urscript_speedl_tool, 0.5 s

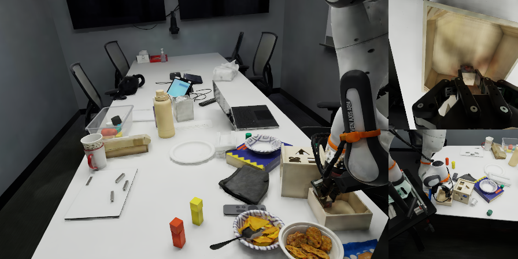R 380 590 670, -2 99 16, -99 1 -16, 30. Camera 625, -4 42 91, 100 8 0

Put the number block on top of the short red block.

speedl(in_tool([0.021, 0.005, -0.082, 0.00, 0.00, 0.00]), a=5)
rq_move(254)
